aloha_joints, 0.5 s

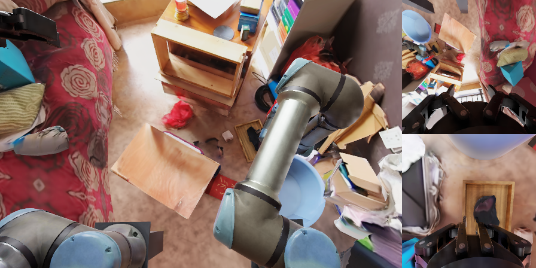R joints 61 -1 88 -178 -90 -46, 537 -370 58, 0 0 -100, -30 96 0, 25. L joints 73 -127 112 -103 -83 -15, 367 283 965, 48 -2 -88, 0 100 -2, 88. Camera 66 -4 1282, 37 -1 -93, -2 -100 0
[1.268, -2.225, 1.956, -1.801, -1.451, -0.262, 1.00, 1.062, -0.011, 1.540, -3.115, -1.579, -0.797, 0.28]

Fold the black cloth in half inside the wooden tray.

[1.268, -2.225, 1.956, -1.801, -1.451, -0.262, 1.00, 1.065, -0.089, 1.609, -3.103, -1.579, -0.795, 0.43]
